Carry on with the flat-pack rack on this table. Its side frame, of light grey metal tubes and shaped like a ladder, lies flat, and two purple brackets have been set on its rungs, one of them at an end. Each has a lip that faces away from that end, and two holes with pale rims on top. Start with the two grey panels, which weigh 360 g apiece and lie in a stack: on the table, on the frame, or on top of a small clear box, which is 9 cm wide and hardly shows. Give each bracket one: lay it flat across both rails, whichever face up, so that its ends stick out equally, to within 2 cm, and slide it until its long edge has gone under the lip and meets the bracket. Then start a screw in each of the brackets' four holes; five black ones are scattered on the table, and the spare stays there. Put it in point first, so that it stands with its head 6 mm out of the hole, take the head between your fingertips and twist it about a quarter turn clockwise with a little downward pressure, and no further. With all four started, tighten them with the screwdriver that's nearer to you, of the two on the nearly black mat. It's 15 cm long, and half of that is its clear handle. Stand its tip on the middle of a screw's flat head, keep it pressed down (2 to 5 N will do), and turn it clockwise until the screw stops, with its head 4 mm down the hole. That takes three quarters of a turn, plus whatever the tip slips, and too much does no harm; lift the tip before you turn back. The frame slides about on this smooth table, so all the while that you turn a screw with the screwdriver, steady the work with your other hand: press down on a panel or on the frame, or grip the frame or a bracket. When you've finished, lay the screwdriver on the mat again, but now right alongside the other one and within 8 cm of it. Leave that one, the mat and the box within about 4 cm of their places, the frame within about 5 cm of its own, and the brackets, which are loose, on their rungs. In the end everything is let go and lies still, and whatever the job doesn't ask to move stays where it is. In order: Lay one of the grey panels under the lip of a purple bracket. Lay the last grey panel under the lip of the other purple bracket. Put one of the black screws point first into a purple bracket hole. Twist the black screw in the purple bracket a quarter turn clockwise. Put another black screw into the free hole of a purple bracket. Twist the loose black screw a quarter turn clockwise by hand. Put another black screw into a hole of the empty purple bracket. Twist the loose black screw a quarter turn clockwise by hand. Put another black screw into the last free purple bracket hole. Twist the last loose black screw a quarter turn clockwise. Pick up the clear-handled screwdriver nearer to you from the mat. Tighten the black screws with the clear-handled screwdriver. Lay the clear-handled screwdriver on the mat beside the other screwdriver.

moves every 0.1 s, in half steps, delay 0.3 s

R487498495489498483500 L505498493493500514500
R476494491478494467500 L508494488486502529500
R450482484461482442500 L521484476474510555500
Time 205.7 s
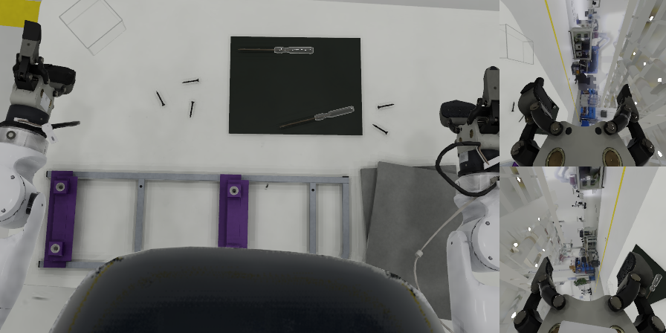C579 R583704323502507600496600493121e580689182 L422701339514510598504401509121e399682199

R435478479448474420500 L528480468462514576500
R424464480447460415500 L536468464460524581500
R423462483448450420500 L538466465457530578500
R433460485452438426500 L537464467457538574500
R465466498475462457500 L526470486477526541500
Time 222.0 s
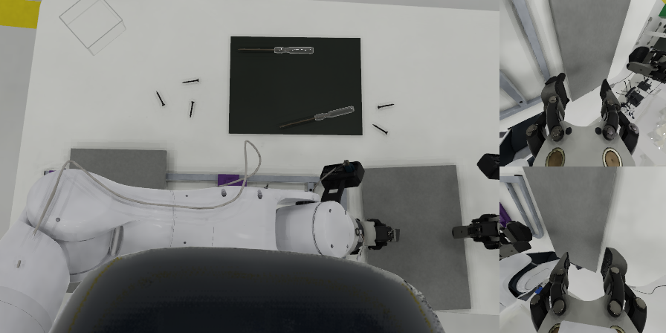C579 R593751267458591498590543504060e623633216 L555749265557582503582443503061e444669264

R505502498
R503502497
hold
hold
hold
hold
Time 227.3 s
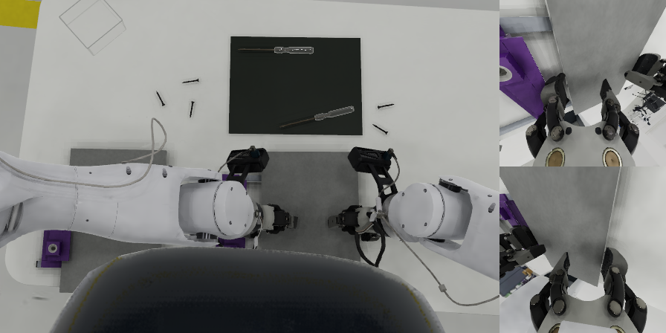C579 R541759271460592501591540497061e612647235 L511759272543590500590457498061e416659270

R497500501 L485462505
R489500502 L490446509
R469500504 L499450510
R456498505 L499462508
R449496505 L497482508
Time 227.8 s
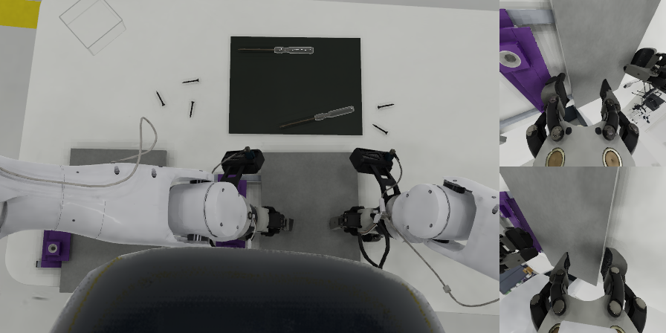C579 R541759271458591501591542497060e612647235 L509754270544590499590456498061e412657270

R454496505 L499492508
R461496501 L497498508
R468496501 L497498508
R477496500 L498498506
R483496500 L498498506e504488508
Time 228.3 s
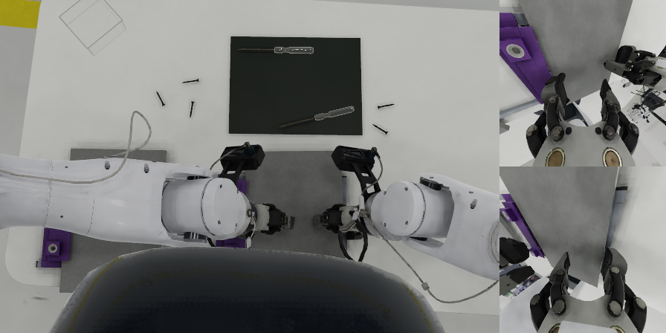C579 R533760272459591501591541497060e609649238 L509748271544590499590456497061e410654271

R489498500 L501498504e506488508
R489496500 L499500502
R491496501
R491496501
R491496501
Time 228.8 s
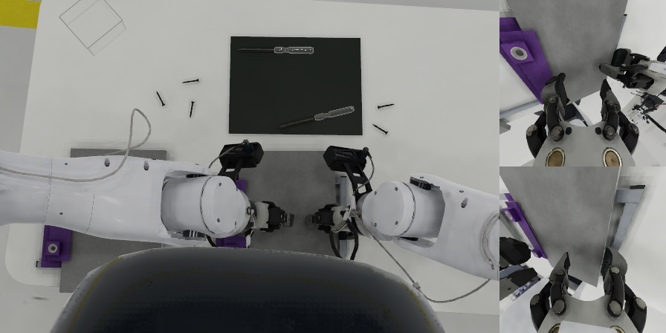C579 R530760272459591501591541497060e607650240 L509747272544590500590456498061e410653272

R491496501
R493498502
R497498503
hold
hold
hold
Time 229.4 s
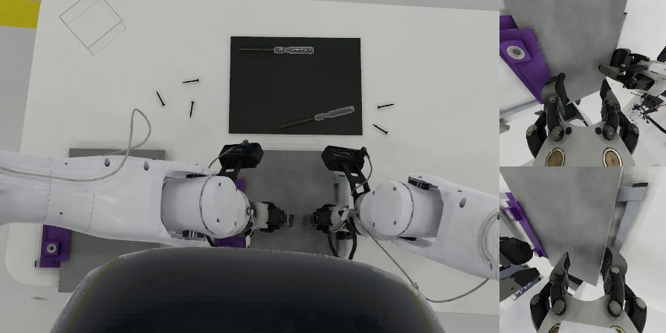C579 R529759272458591501591542497060e607650240 L509747271544590500590456498061e410652272

R504496499 L490500511507516505500
R509490499 L479498522514530507500
R519476511504492495500 L460498547528552512494
R527466525509484493500 L444502561536572517494
R538472554519458481494 L433504576539580520488
R547484576526436473494 L430504577539584522488
R548492598528424470488 L426506578536584525488
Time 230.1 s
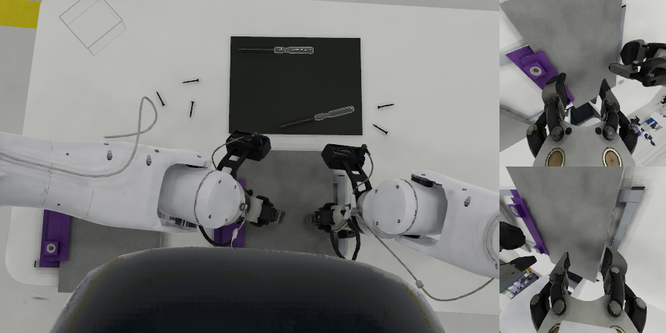C579 R530756273459591501591541502060e607648241 L503748277539592500586463465057e413643277

R552498604527420467488 L428508576533586527488e530450511
R555502609523414466488e439478559 L427510580529588525488e529462508
R557502609518412466488e432486554 L428510576525586526488
R554506610512414466488 L427510580524586528488
R557508609508414465488 L430512577520588528489
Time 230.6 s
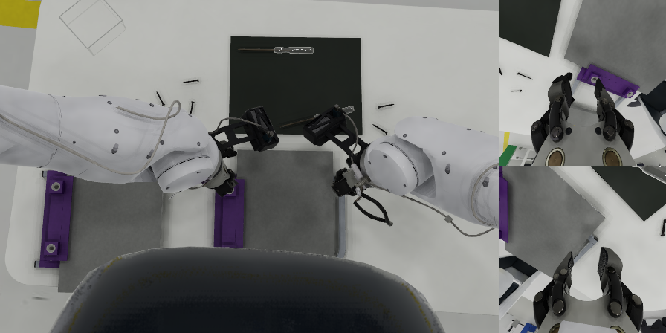C579 R541753293480598501574515566044e598639253 L486749295523597505534497406037e423626283

R554510606504418465488 L430514577515588529493
R549512600501422466489 L431514575513586530500e532506501
R537512575499440474494 L432516573511584529500e528514499
R527512550498460482500 L436520566507582528500
R517508525500482489500 L451516548502562524500
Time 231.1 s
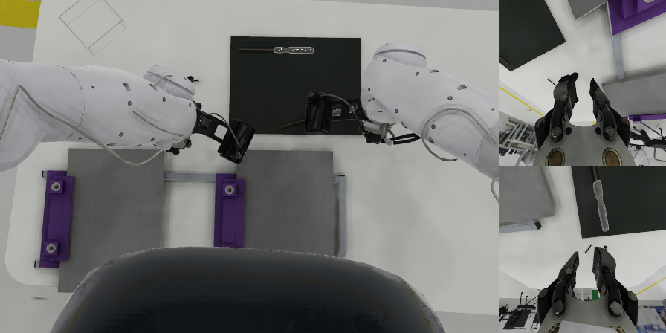C579 R553754319507600502503497600023e579638265 L468752314505599510451512414020e434621284

R510504508502496494500 L465512534500540517500
R506502502 L484508515501520509500
R508502503 L494504504
R508502503 L501504498
R508500503
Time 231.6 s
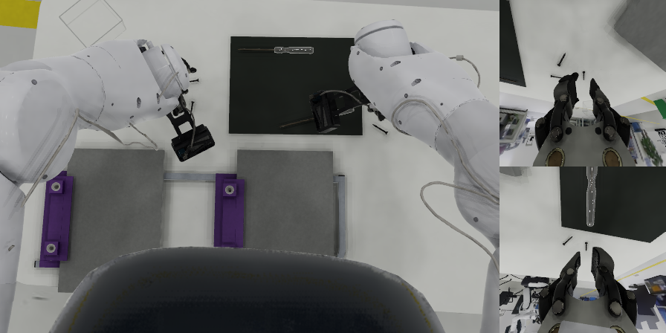C579 R557756328516599504478500598019e567643268 L456755328493599515411500454020e441624283

R506500502
R504500499
hold
hold
hold
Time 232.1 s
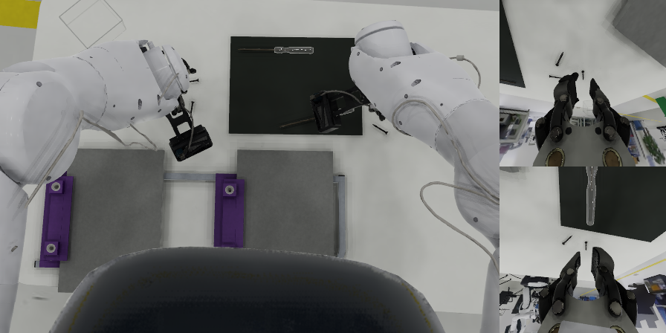C579 R557756328517598505478499598019e567643268 L456756328492599515411500455020e441625283

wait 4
L499508502
L499516502
L501532503498498499500
L502542505
L499538504
L497530501
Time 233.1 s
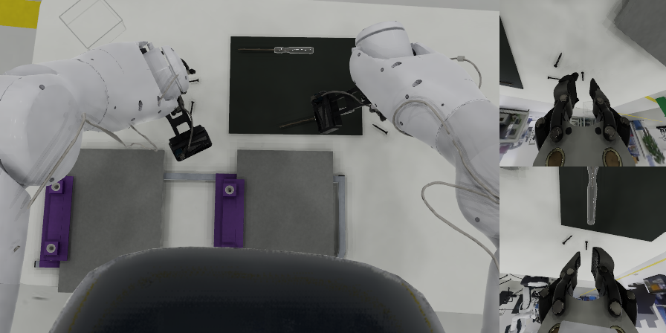C579 R558756328517598505478499598019e568643268 L455758328492599515411500455020e441628283

L500518500
L501510498
L501506498500500500494
L499506497500500500494
L499504496500500500490
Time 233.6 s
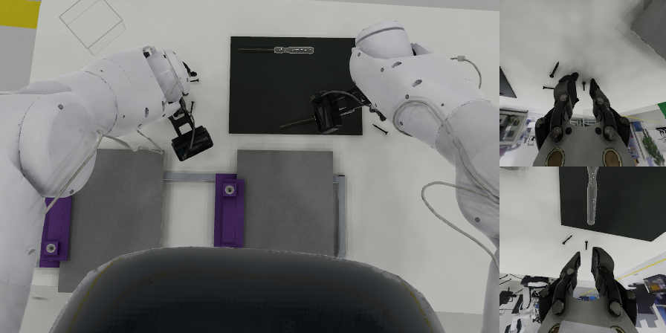C579 R558756328517598505478499598019e568643268 L455765330492599515411500454020e442636281

L498504493500500500492
L498504493498500499494
L502504494498500499495
L502504494498498499495
L502504494
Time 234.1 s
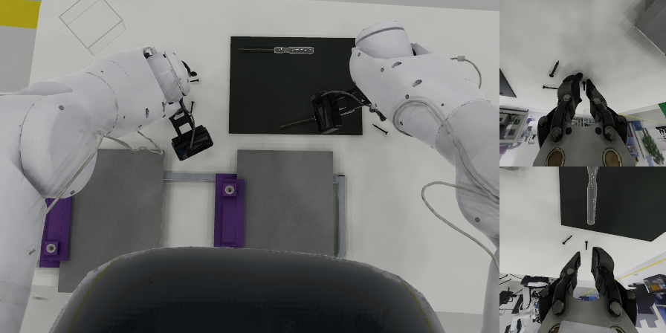C579 R558756328517598505478499598019e568643268 L455766330492598516411500454006e442636281

L502504494
L502504494498500499504
L502504494
L500504494
L501504492
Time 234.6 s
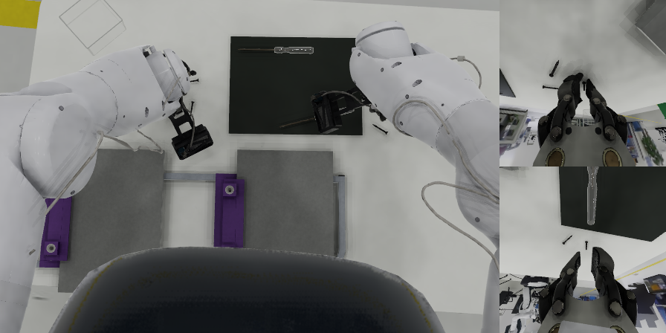C579 R558756328517598505478499598019e568643268 L455766330492598516411500454005e442636281

L501504492
L501504492
L497494490501498498500
L494484487501496496500
L471460473505478479500
L451440464510462461500
L423438443507450451500
L421442436506444443500
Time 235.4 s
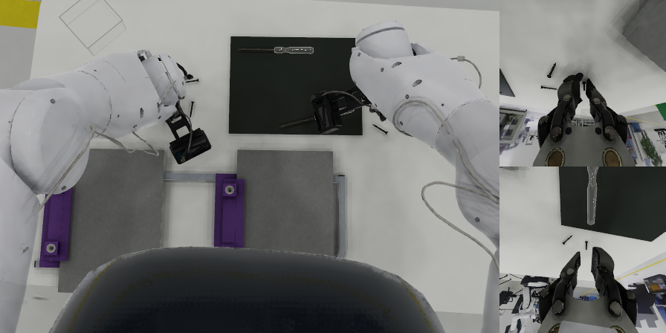C579 R558756328517598505478499598019e568643268 L454764328496599517413505451005e437633281

L411450428499442438500
L406454424494442434500
L402462425486444431500
L399470426482446430500
L398478430478450431500e400546388
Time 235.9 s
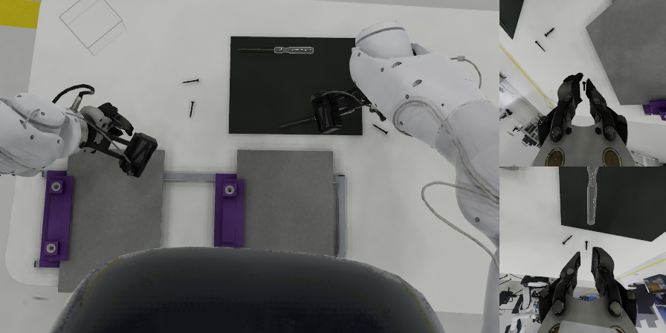C579 R558756328517598505478499598019e568643268 L436750313535589528456542421005e400619275

L396486427474456431500e434562411
L396494433470462430500
L398508430463468430500
L423518443471478449500
L448524454480488467500
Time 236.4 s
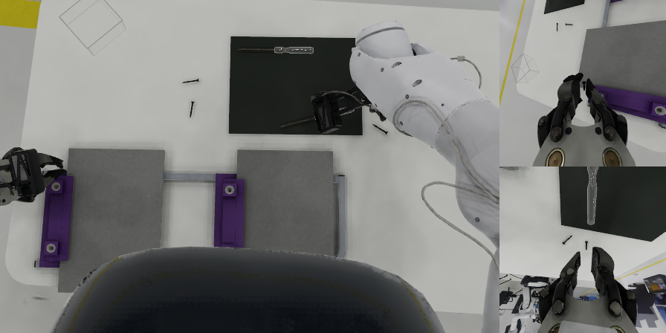C579 R558756328517598505478499598019e568643268 L413742294573558536522529407005e373628251

L480514478489496483500
L496512492e500516487
L502500505e494500492
L497498508
L497498503
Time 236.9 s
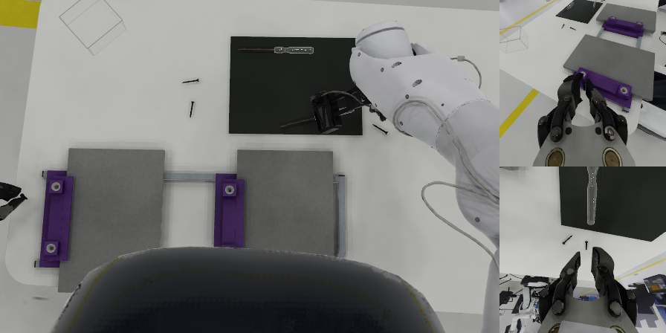C579 R558756328517598505478499598019e568643268 L399744283585537537540500408005e377649247

hold
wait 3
L511502506
L520502509
L536502517
L549504524
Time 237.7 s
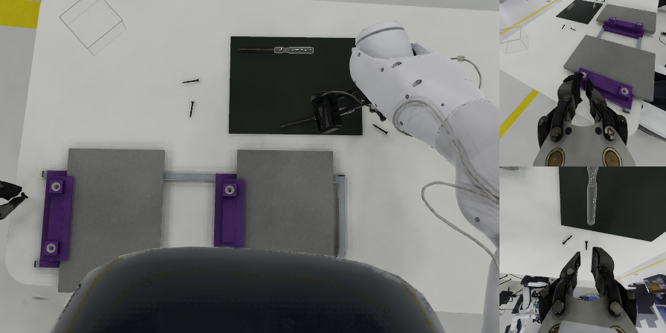C579 R558756328517598505478499598019e568643268 L399744283585537538541500409005e376649246

L549506524e498498499
L543510522e499504496
L519514513
L508520501
L503516497
